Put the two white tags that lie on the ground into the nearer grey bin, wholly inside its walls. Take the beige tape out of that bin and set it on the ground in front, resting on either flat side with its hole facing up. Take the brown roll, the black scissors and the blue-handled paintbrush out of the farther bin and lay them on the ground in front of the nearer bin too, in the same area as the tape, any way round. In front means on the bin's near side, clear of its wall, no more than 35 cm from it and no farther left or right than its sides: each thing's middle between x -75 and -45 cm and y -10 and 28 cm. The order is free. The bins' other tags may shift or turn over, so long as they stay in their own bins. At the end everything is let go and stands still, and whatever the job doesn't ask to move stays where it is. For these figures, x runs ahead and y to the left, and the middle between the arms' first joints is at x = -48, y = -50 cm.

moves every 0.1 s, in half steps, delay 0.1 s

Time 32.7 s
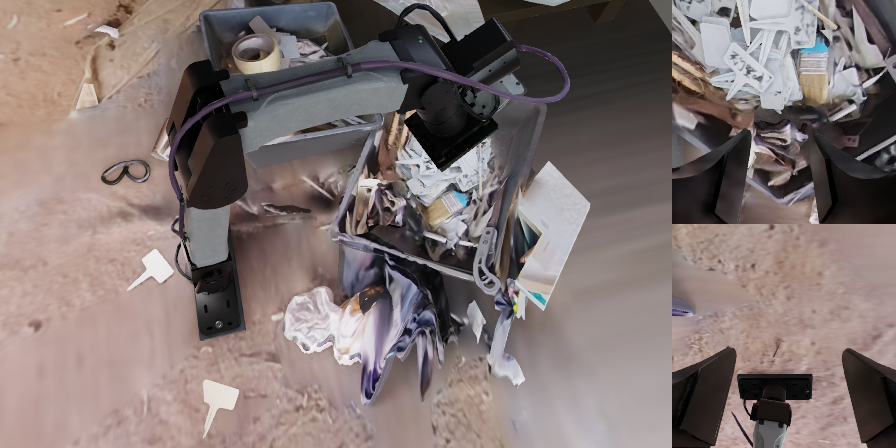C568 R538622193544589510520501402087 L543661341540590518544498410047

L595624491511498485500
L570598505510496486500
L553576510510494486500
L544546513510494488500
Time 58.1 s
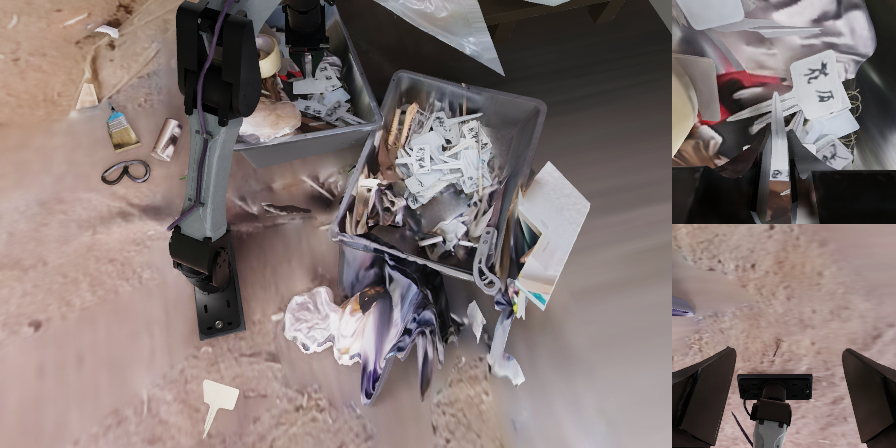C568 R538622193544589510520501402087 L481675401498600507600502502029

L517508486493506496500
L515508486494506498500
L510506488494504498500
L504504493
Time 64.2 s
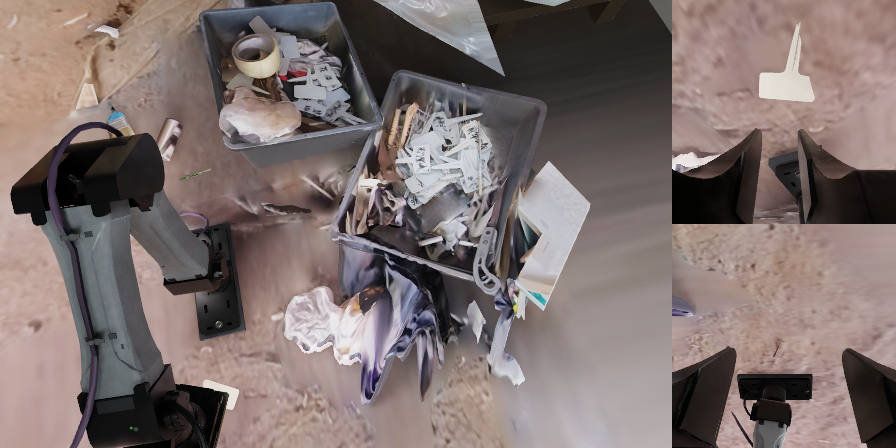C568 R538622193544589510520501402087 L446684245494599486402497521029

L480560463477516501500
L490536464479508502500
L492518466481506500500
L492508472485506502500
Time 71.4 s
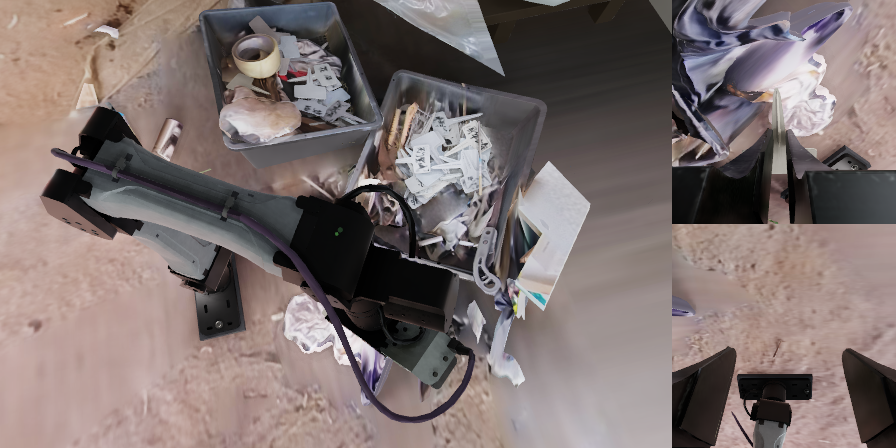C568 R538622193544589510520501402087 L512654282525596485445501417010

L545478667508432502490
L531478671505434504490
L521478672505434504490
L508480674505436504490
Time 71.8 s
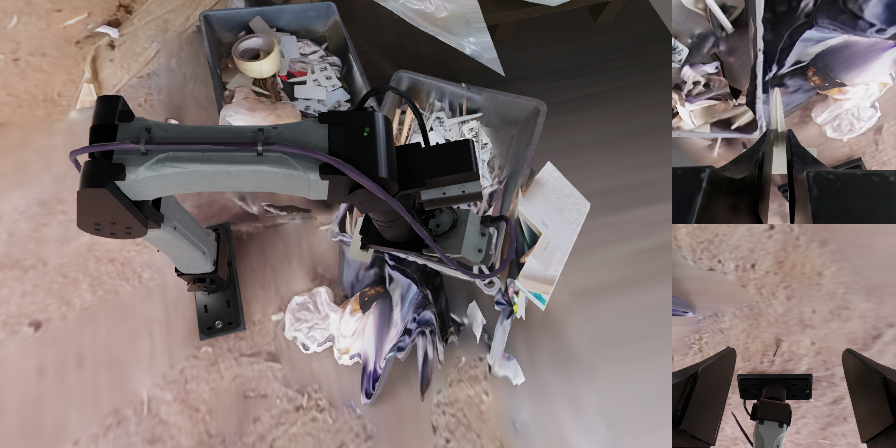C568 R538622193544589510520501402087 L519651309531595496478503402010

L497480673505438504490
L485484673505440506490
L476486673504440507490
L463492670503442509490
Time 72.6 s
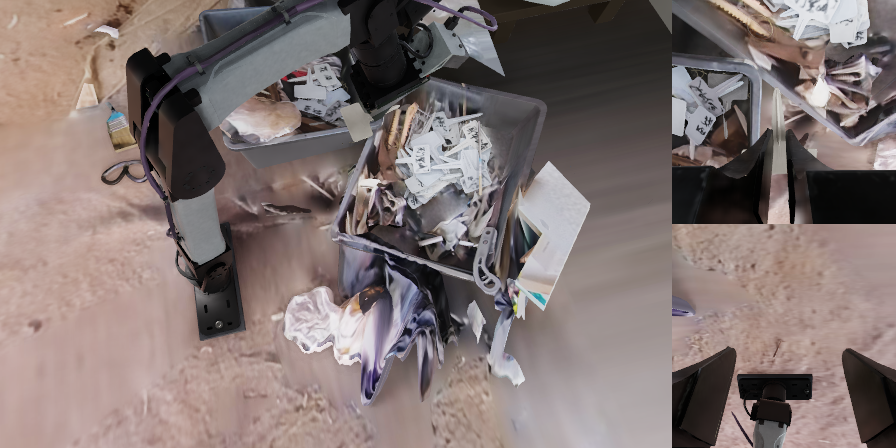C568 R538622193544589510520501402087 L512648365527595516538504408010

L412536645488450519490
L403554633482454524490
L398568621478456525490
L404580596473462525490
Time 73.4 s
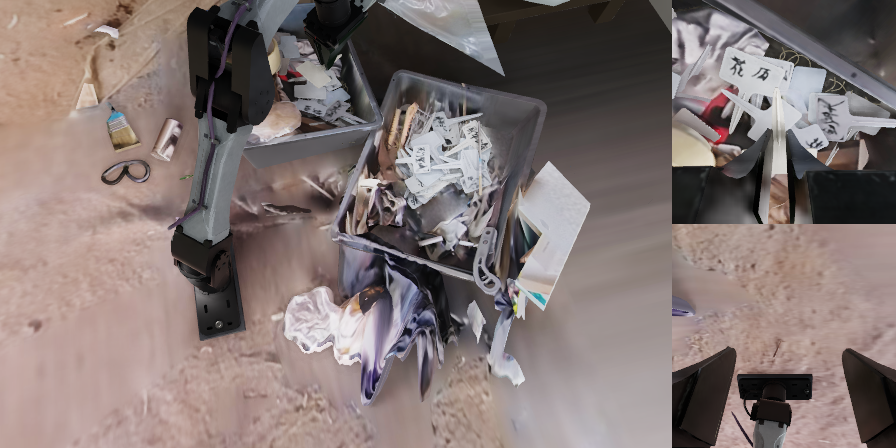C568 R538622193544589510520501402087 L491669401509599507569499428011

L467550505490490512490
L474534503493492508490
L477528506495492509490
L479520508498492508520
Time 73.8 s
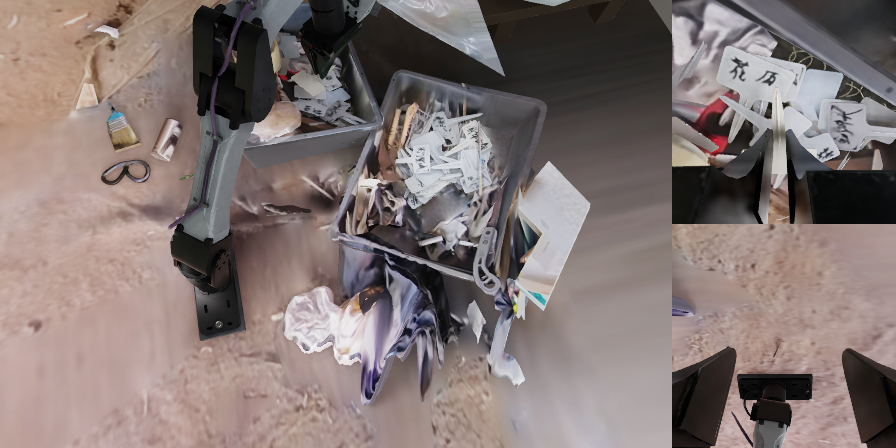C568 R538622193544589510520501402087 L489673400507600503570498428011

L479518508498492508520
L479518508498492508517
L477520506498492508500
L480518504496494507500
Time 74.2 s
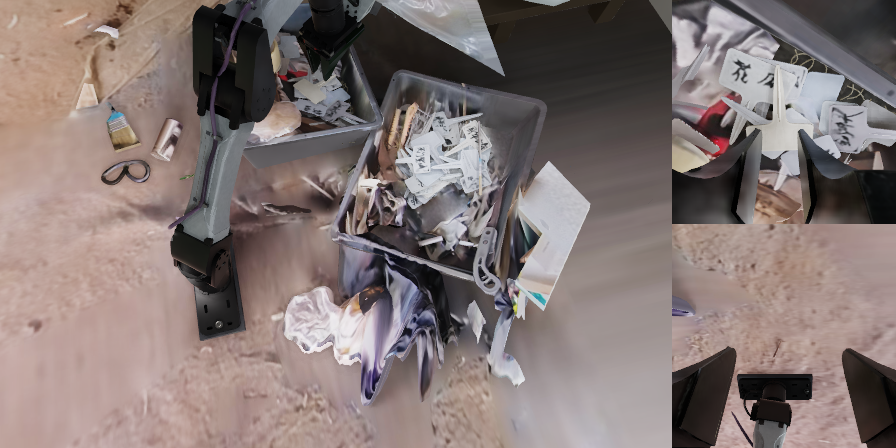C568 R538622193544589510520501402087 L489674401506600504571498429029

L487516502496496505500
L494510500
hold
L501494498
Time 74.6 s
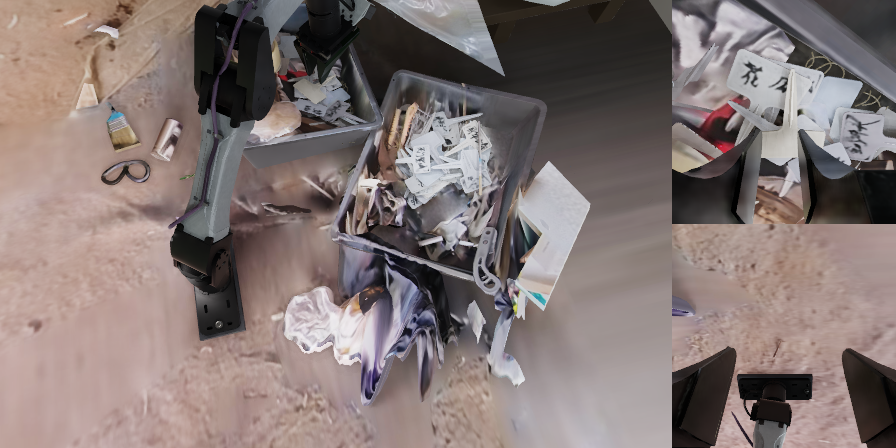C568 R538622193544589510520501402087 L487677401504600502572499431029

L501492498
L501492498
L501494498
L501494498
L501494498
L501494498
L501494498
L501494498
L501494498
L501494498
L501494498
L500494500
L500494500
L500494500
L500494500
L500494500
L500496500
hold
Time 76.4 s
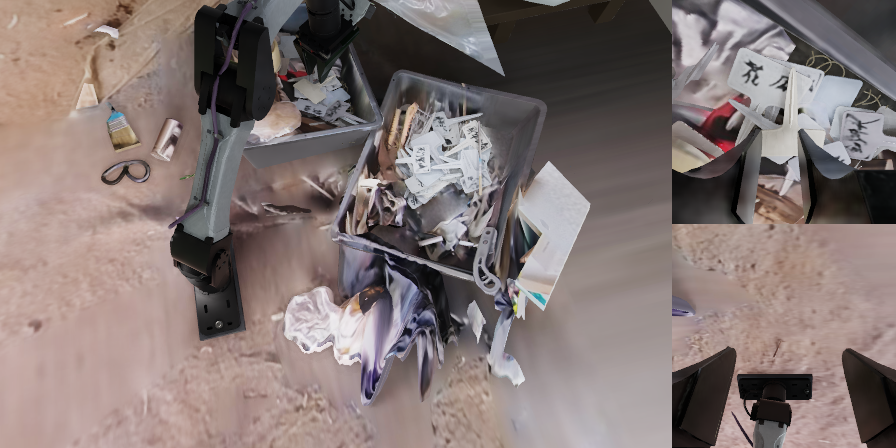C568 R538622193544589510520501402087 L487676401504600502572499431029

hold
L500480500504498499500
L499462502509498497500
L489426509517486493500
L480394517526474489500
L457384531529448488500
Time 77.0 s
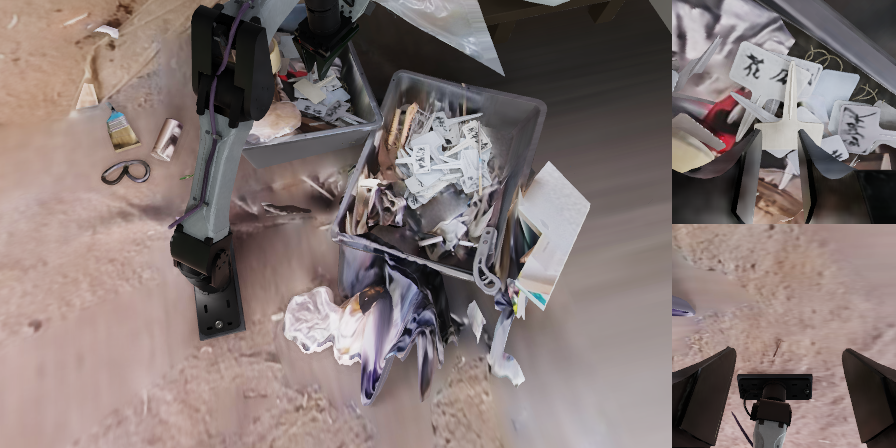C568 R538622193544589510520501402087 L486670401506600506574500433029

L435392543529426486500
L421430545522412488500
L416464541514404490500
L431490535509412492500
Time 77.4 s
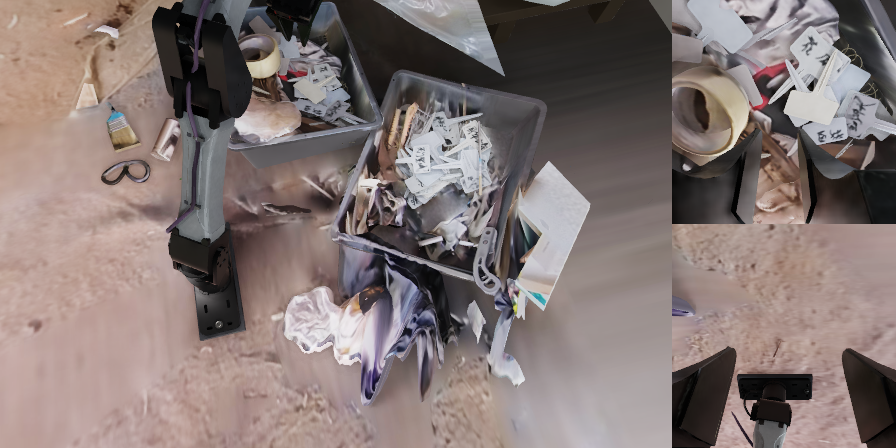C568 R538622193544589510520501402087 L474656408506597521594502466029

L443502535507422492500
L462510528506442494500
L473516525506456495500
L488516519505472497500
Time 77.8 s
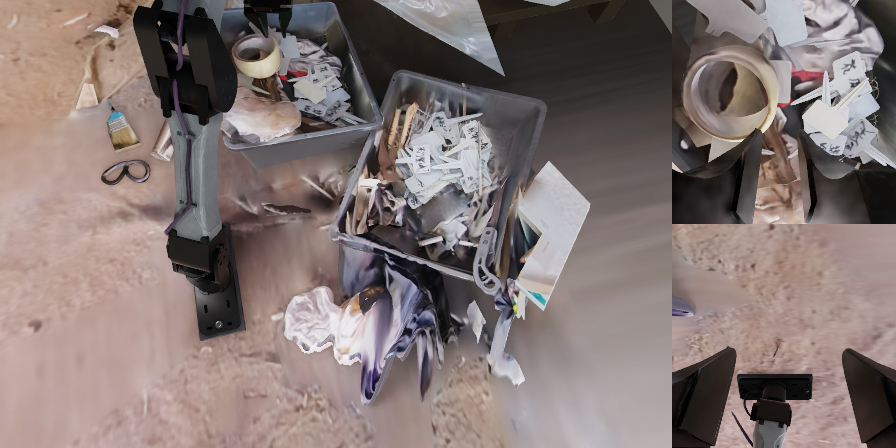C568 R538622193544589510520501402087 L466656410501597523600500497029

L495516515504484499500
L497514516504490499500
L497512516504494499500
L497512516504494499500
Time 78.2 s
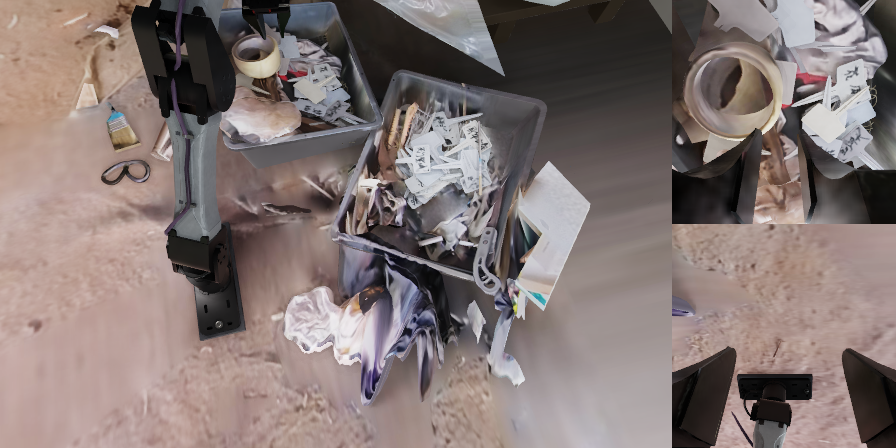C568 R538622193544589510520501402087 L466657409500598522600499503029

L497512516506496500500
L497512516504496501500
L498504514
L500496515506498500500
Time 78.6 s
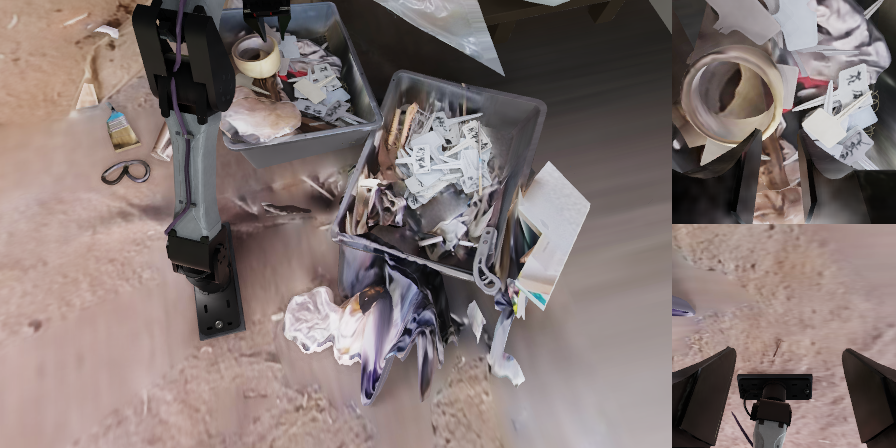C568 R538622193544589510520501402087 L466659410499598522600500504029

L501496511
L501496509
L501498502
hold
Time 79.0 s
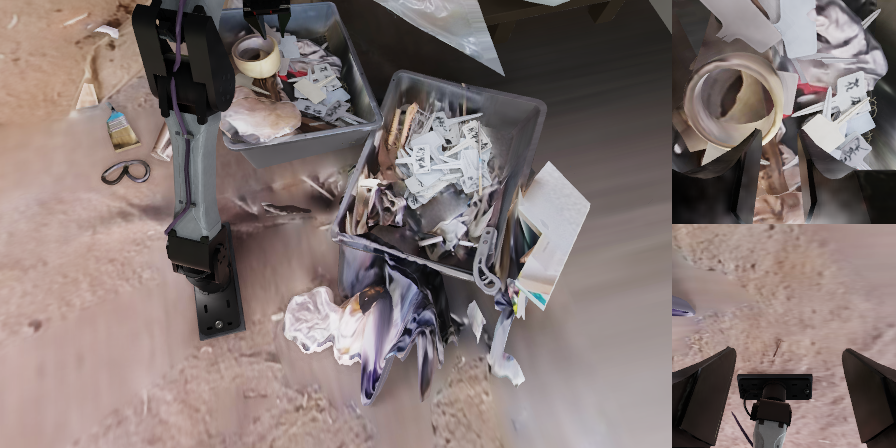C568 R538622193544589510520501402087 L466659411499597524600500505029

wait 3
L499508496
L498518493
L497540491499500502500
L497552491
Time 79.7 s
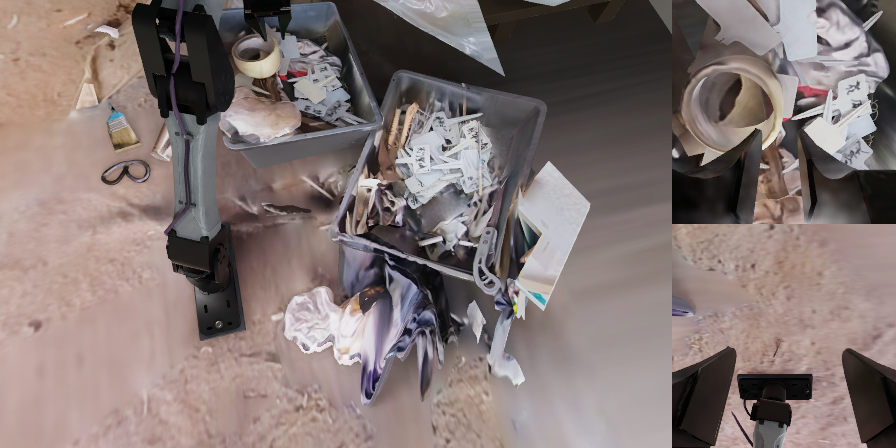C568 R538622193544589510520501402087 L465662411499597523600500505029

L499550498
L503546503
L504530507506502500500
L503520505506502500500
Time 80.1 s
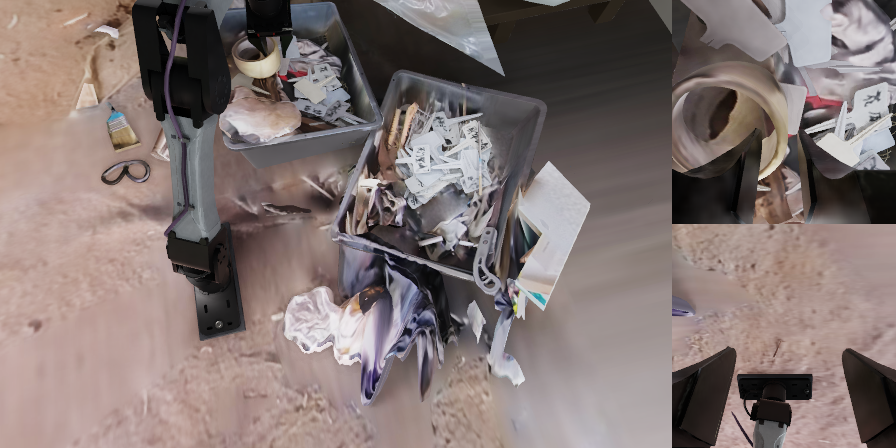C568 R538622193544589510520501402087 L465672410498598521600501505029

L503506505506502500500
L502502499
L502496494
L500496492
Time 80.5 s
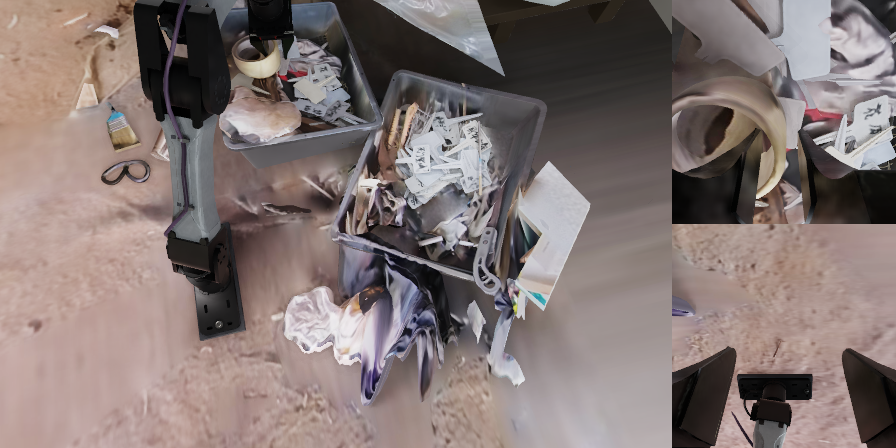C568 R538622193544589510520501402087 L465673411498597524600501505029

L501496490
L501496490
L500496492
L502498494
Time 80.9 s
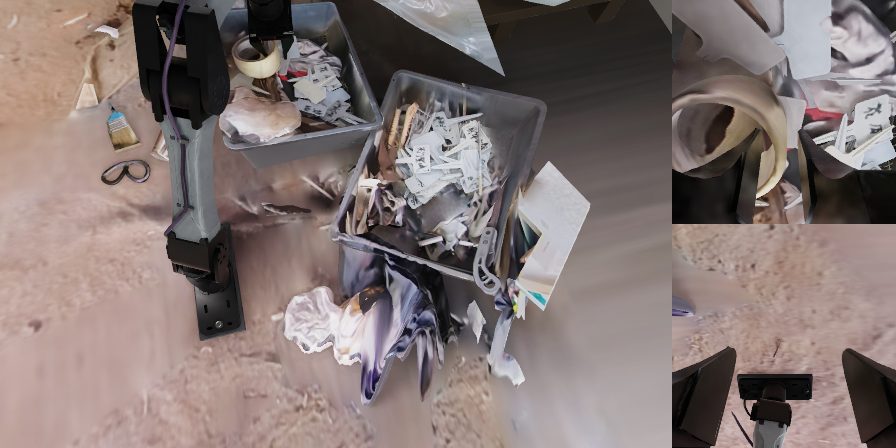C568 R538622193544589510520501402087 L465672411498597524600501505029

L502500494
hold
hold
hold
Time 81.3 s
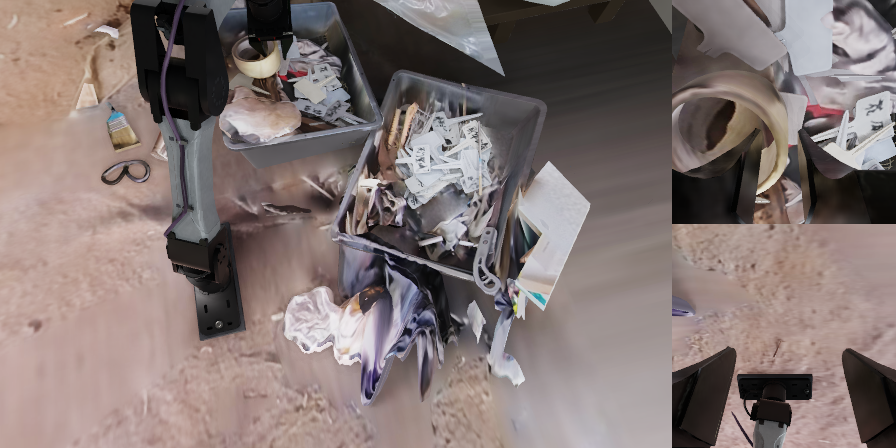C568 R538622193544589510520501402087 L465672410498597524600501505029

hold
L500500500500500500471
L500500500500500500471
L500500500500500500485
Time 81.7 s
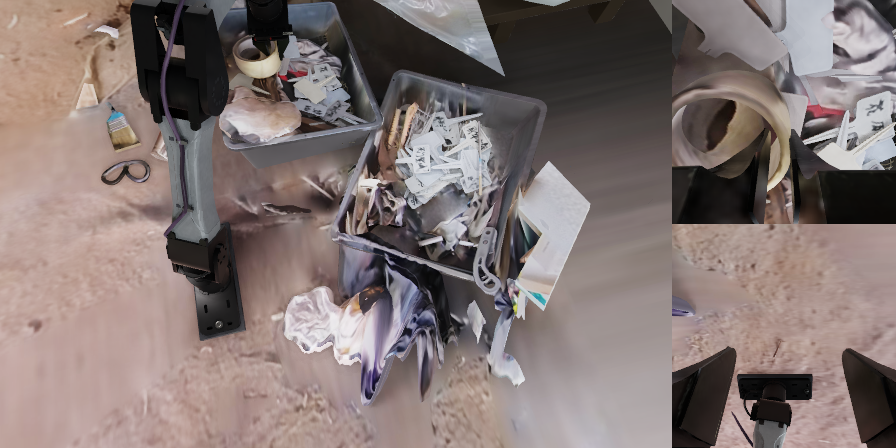C568 R538622193544589510520501402087 L465672412499596527600500505010

L497502491495498503490
L497502491495498503490
L497502491496498501490
L498482493498498499490
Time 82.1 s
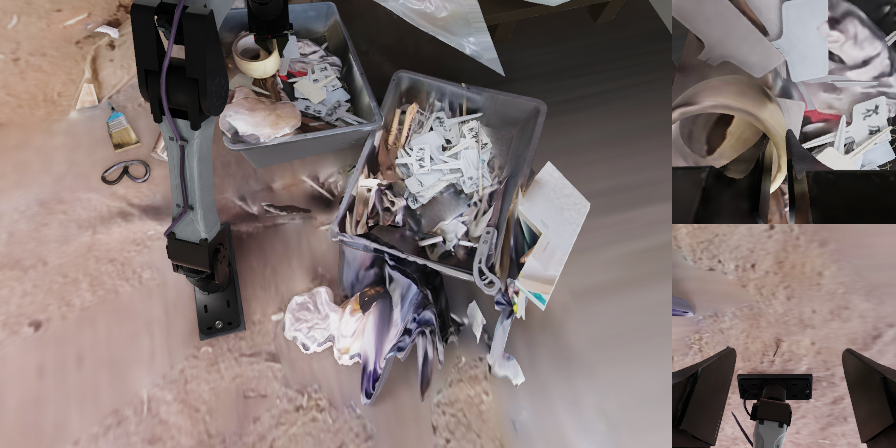C568 R538622193544589510520501402087 L465672412498596526600500505010

L498464493500500500490
L493426496507498498490
L485388500511498497490
L458354508518492497490
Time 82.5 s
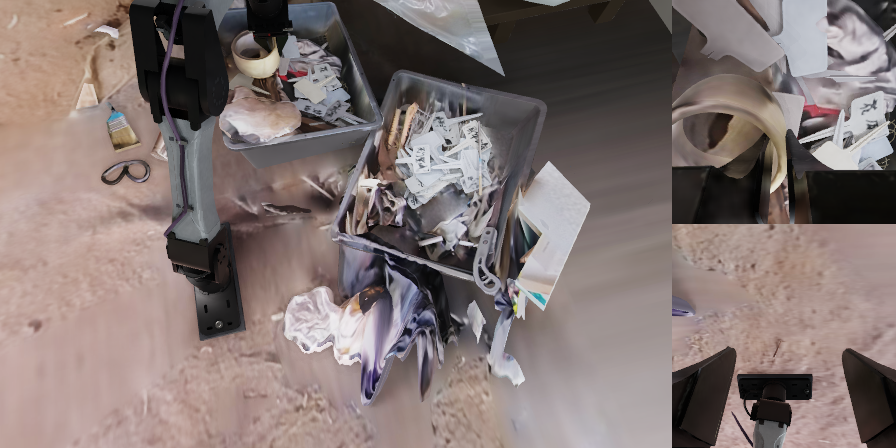C568 R538622193544589510520501402087 L465667411499596527600500505010

L433336515525488495490
L389362514522480496490
L359394509517476499490
L344440503510474501490
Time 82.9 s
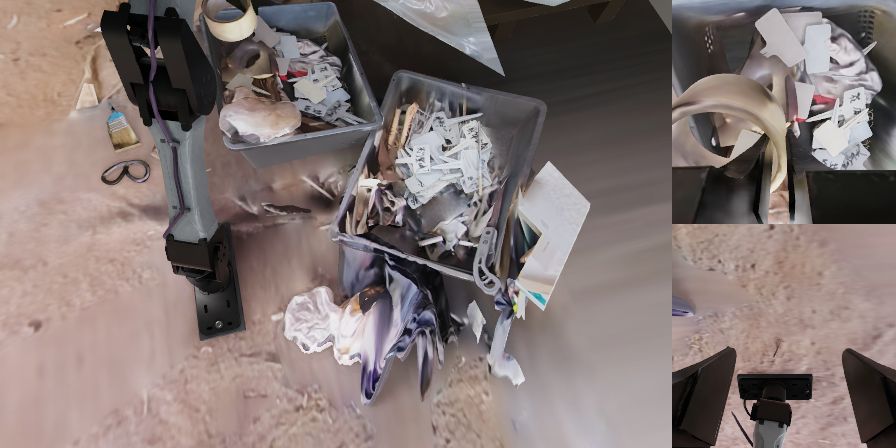C568 R538622193544589510520501402087 L451644415497592539599497516010

L341470501506476500490
L348506497504478499490
L353528497504478499490
L375568497505482497490
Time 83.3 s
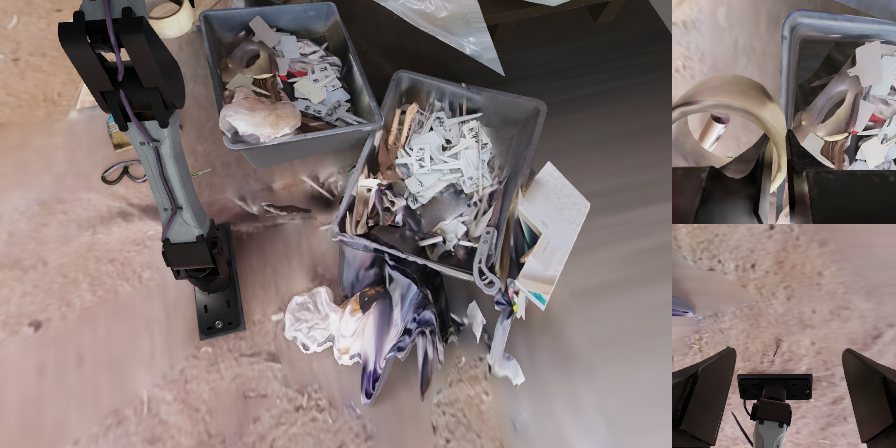C568 R538622193544589510520501402087 L423645410488593534594499535010

L392592511509486499490
L422616524513492498490
L438624538517496499490
L463618547521502500490
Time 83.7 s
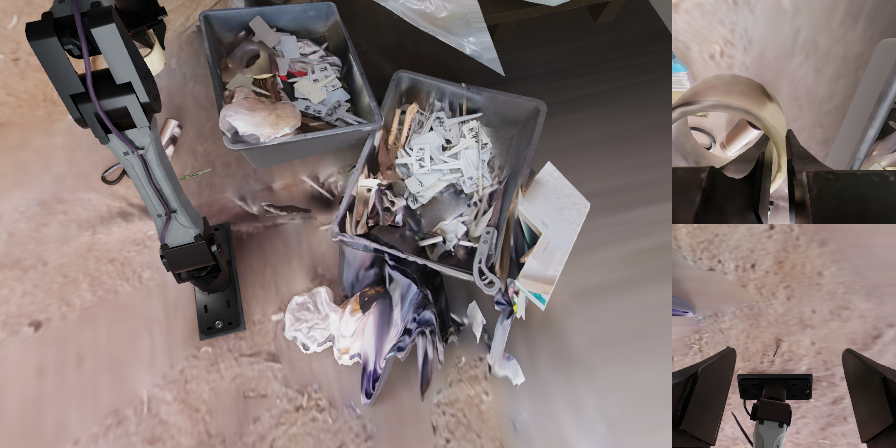C568 R538622193544589510520501402087 L408666403486596524589502545010

L475608555525504501490
L484592558527506502490
L489584555525506501490
L490566553521506500490
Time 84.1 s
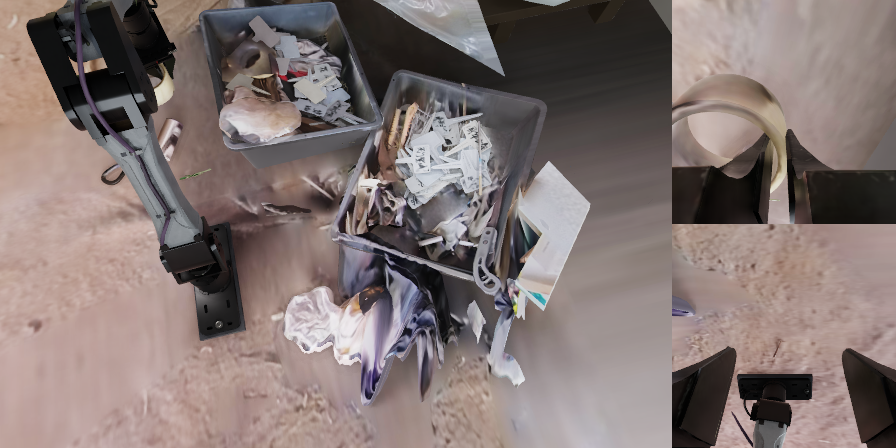C568 R538622193544589510520501402087 L407681404486595527589501545010

L492558548517504499490
L493544542515504498490
L494540532509504497490
L496534526507504496520
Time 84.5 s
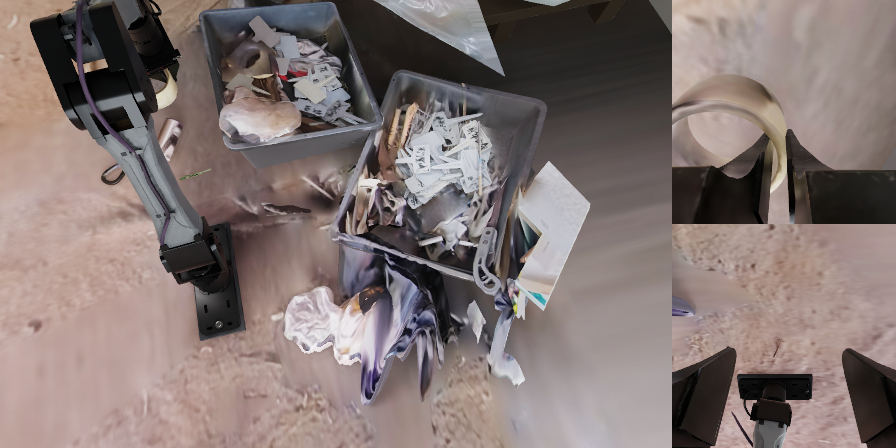C568 R538622193544589510520501402087 L406685407484593532590500545010

L496530526505504497520
L497532524505504497517
L497532522503504497500
L499528518503504497500
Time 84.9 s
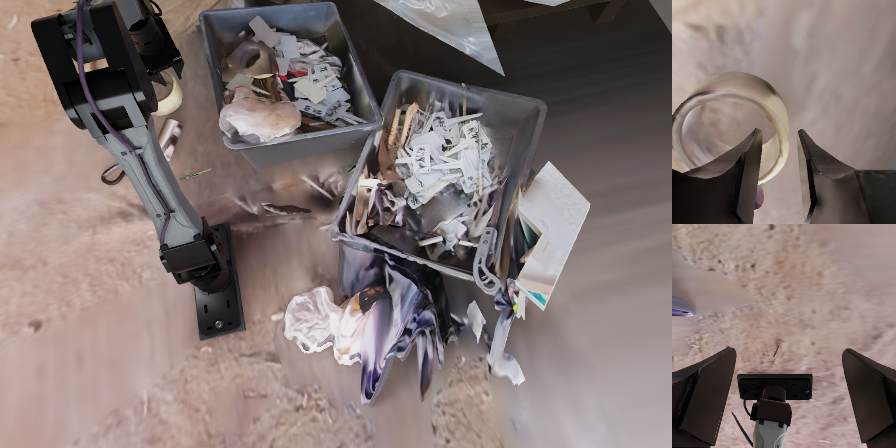C568 R538622193544589510520501402087 L406687408485593533590499544029

L498516512
L499502510
L498496506
hold
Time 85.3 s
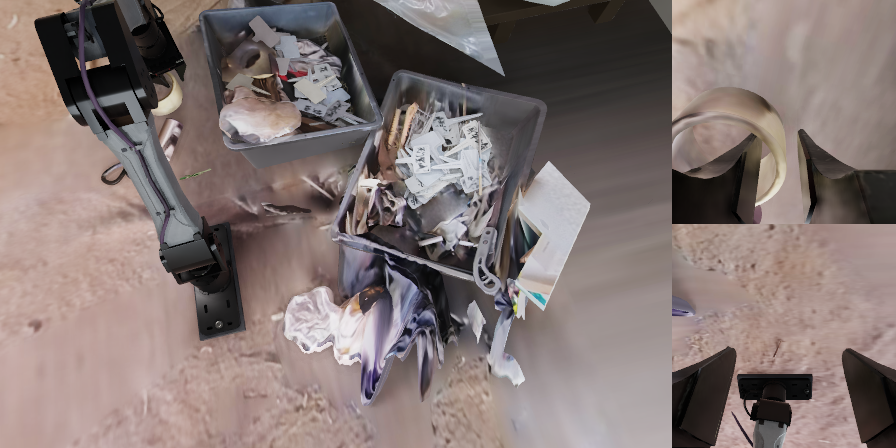C568 R538622193544589510520501402087 L406689410486593535590497543029

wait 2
L502476494
L503454490
L506410481
L509366469
L513330458
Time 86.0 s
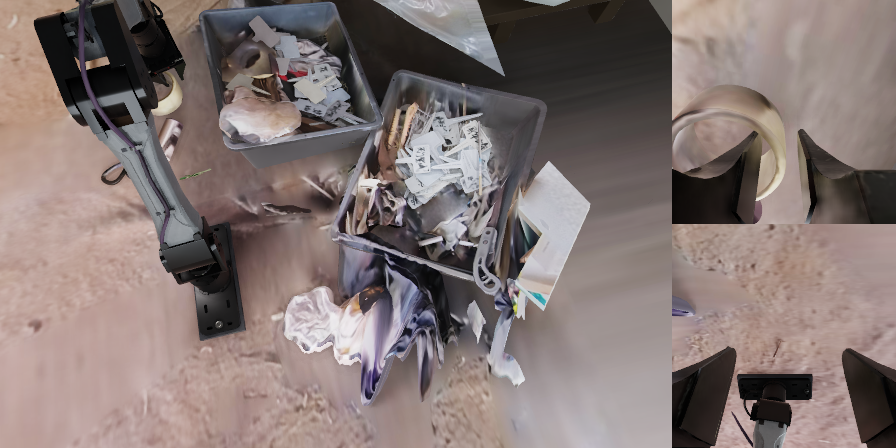C568 R538622193544589510520501402087 L406685409487593533590498543029

L517312445
L521334431
L524366422494500498500
L524410422489500496500
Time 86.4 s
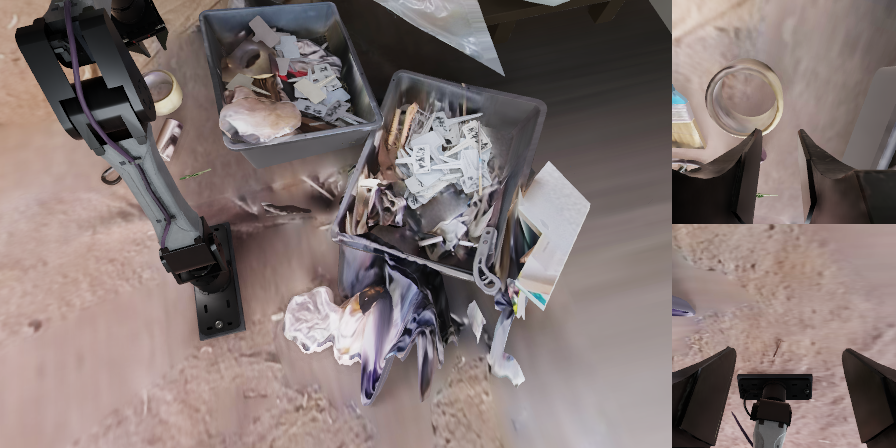C568 R538622193544589510520501402087 L407660406485591539590497543029

L522434429489500496500
L516452446492500498500
L512460460
L509462471
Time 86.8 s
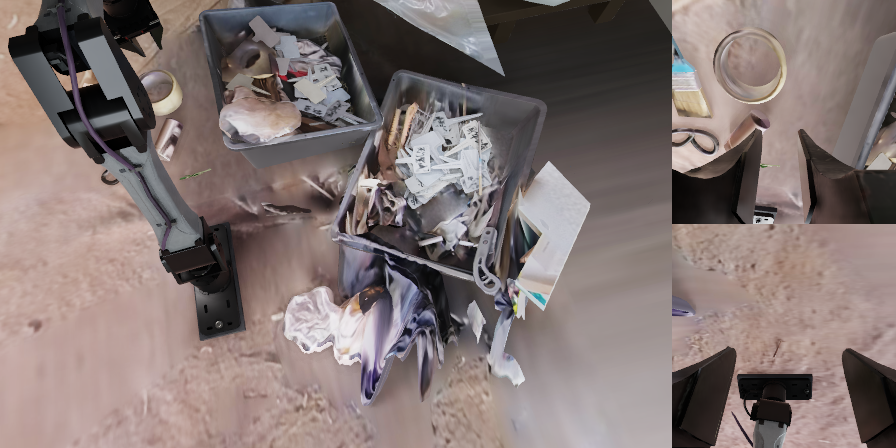C568 R538622193544589510520501402087 L409656400487593534590497543029

L508464475
L507464477
L506462479
L505466483
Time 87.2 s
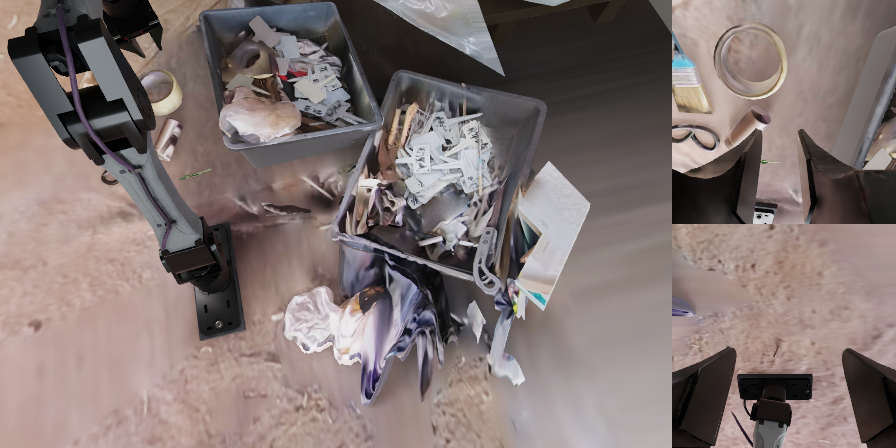C568 R538622193544589510520501402087 L409654399487593534590497543029

L504478489
L502492494
hold
L499506502
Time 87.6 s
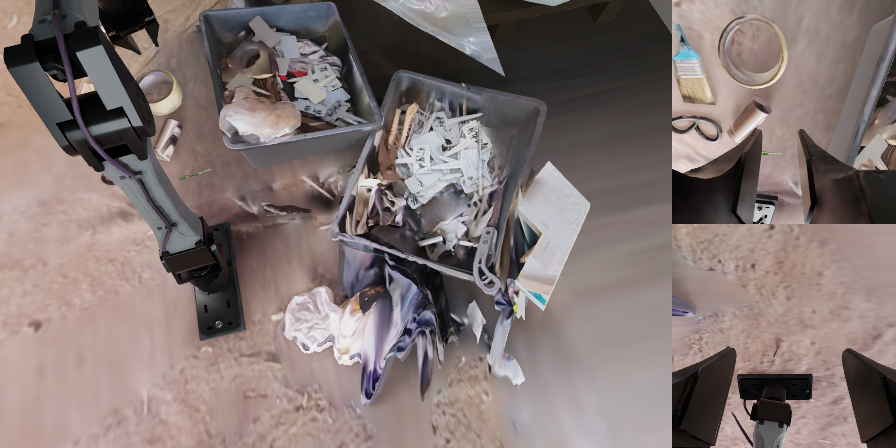C568 R538622193544589510520501402087 L410651397486593535590497543029

L499504504
L499504504
L499504504
L499504504
L499504504
L499504504
L499504504
L499504504
L499504504
L499504502
L499504502
L499504502
L499504502
L499504502
L499504502
L499504502
L499504502
L499504502
L499504502
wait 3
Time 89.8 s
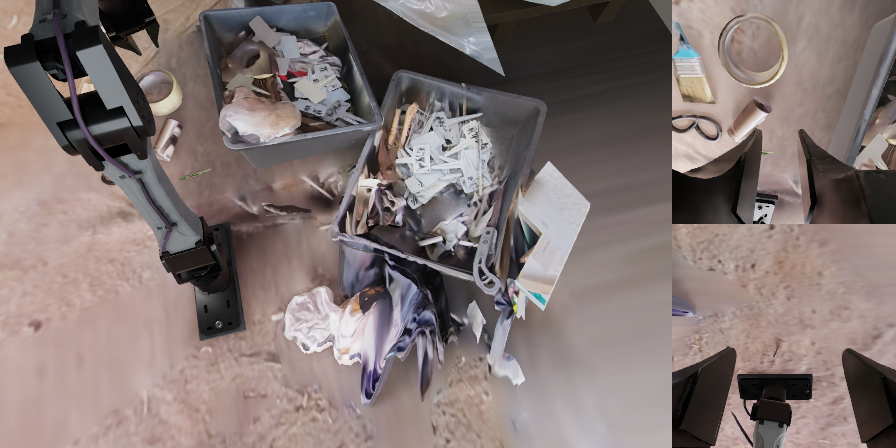C568 R538622193544589510520501402087 L410651397487593535590497543029

hold
hold
hold
hold
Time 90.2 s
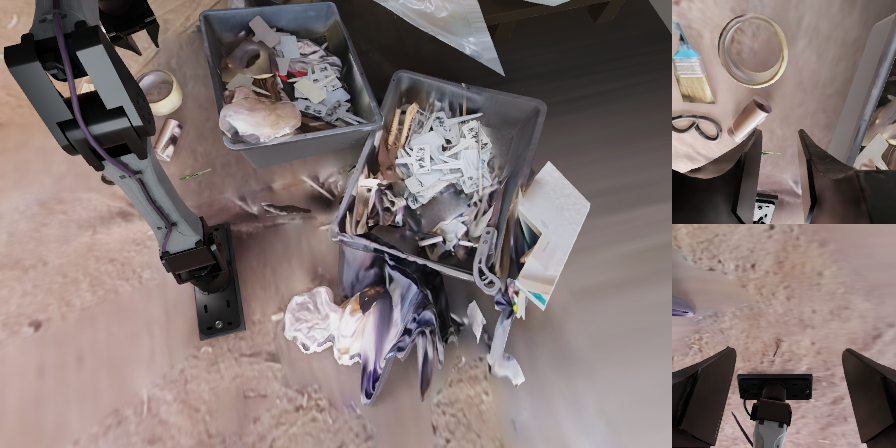C568 R538622193544589510520501402087 L410651397487593535590497543029

done
